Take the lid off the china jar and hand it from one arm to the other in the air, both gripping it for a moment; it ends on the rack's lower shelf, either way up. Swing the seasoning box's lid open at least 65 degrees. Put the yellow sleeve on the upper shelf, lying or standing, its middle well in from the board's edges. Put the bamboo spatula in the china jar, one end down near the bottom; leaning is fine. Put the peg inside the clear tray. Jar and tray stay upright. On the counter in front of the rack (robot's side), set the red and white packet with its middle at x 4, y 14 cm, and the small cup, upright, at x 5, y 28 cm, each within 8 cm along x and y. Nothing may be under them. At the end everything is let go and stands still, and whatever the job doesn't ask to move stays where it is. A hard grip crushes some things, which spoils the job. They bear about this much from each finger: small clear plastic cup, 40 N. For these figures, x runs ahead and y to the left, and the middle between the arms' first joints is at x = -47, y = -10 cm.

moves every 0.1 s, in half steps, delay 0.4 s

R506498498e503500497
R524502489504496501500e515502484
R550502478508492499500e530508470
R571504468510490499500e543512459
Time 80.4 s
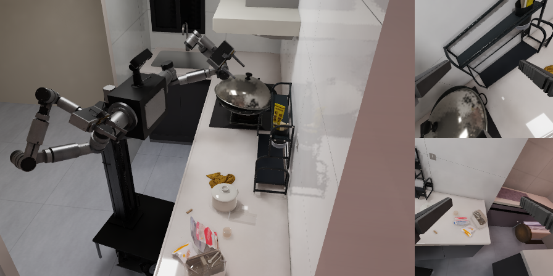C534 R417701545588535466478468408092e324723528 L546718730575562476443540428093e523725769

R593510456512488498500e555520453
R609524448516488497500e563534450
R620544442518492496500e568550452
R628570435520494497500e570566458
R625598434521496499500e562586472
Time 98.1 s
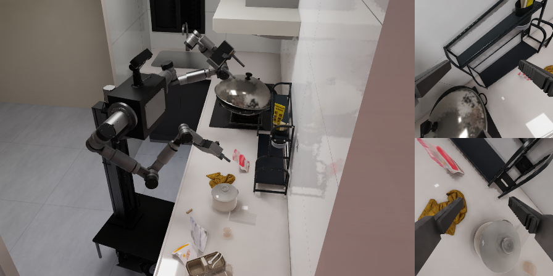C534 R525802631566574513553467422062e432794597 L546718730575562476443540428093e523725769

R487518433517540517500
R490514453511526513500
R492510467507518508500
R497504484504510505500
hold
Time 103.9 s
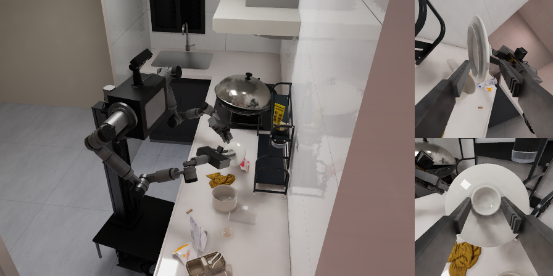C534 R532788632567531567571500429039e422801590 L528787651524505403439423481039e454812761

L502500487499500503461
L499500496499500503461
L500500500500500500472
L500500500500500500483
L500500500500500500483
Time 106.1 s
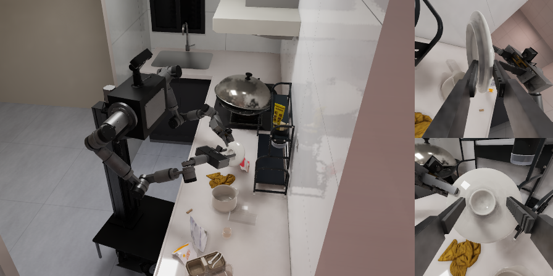C534 R530785630567531567571500429056e422802588 L530789648524507403437425479018e457811758

R417554415466500531500 L534518566543498459490
R414556414467500533500 L535518564546498456490
R415556416466500531500 L537518561546500456490
R415556418466500531500 L537516563544500457490
R420564424468500530500 L535516562544500457490
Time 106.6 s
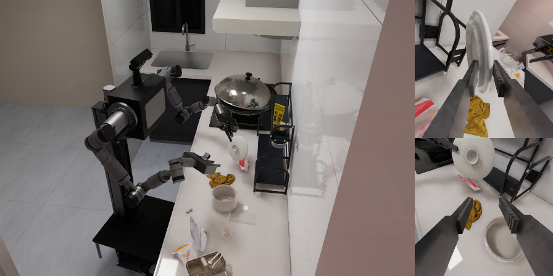C534 R513791614560552561571500429036e419802575 L536792665528526408422451462018e465808772

R423572432468500530500 L535518562546498456490
R438584452473500526500 L537518561545498459490
R452592466478500523500 L537518561545500459490
R464592481481500519500 L537520561544500457490
R474590492484500514500 L539524561545500459490
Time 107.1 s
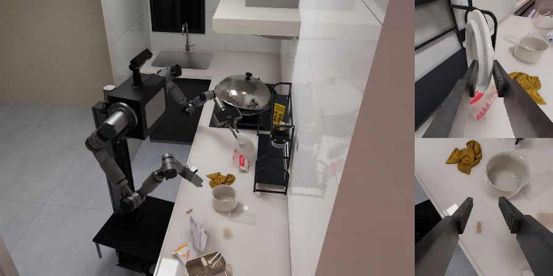C534 R490807592540583540571500430035e419799559 L545797682543548424412505453018e474802783

R482566498491500510500 L542528559545498459490
R485544499494500506500 L543530555543498459490
R494522500 L549538553541500460490
R498506501 L556548550542500462490
L561558540535500468490
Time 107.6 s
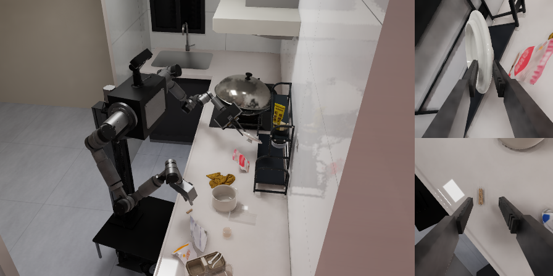C534 R477833584521596521571500430035e410802556 L557803701567553449428562469018e474798792

L563562528529500473490
L561562523524500477490
L559564517520500480490
L550554508514500486490
L539544501510500492490
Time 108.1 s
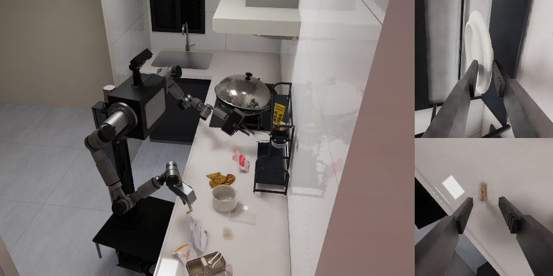C534 R475837584519596518571500430035e407803556 L572815714584542467454589497018e468798796

L532534495505500496490
L527532492
L515524495
L504520499
L502510499
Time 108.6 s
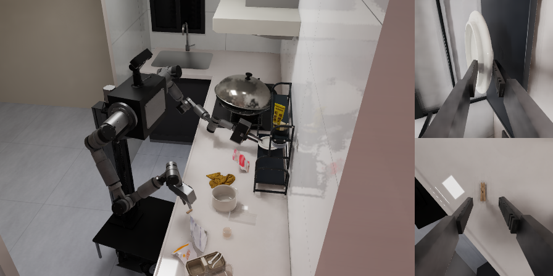C534 R475837584519596518571500430035e407803556 L585829717589535472466594510018e468801791

hold
hold
hold
R502516506500502500495 L500500500500500500518
R504534511500504500495 L500500500500500500518
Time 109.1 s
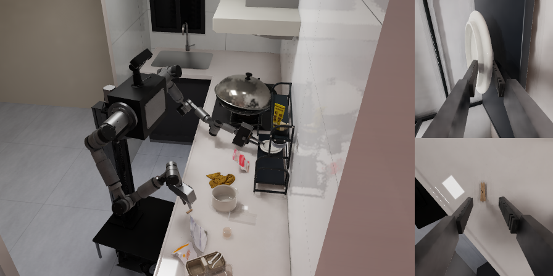C534 R475837584519596518571500430035e407803556 L588835716590535472467594511018e469802788

R502540512 L481494507500500500513
R504538511 L462486513
R503532509 L452480515497498503500
R503526508501502502500 L450472514491496505500
R504524505 L449446505476492515500
R504522505 L448426502462486524500
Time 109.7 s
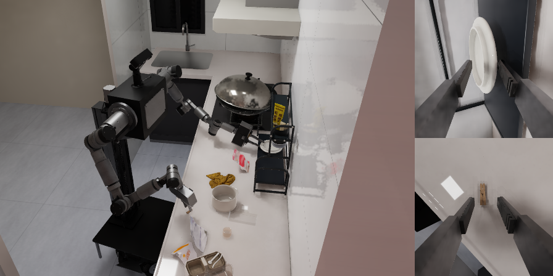C534 R476843585519597518570499428031e405805558 L586833715590534471468594510035e467802789

R501512504500500500469 L449418501455484529500
R501504502500500500469 L448408497451484530500
R500500500500500500480 L454414497455484529500
R500500500500500500492 L460422495458486526500
R500500500500500500492 L473446497471490519500
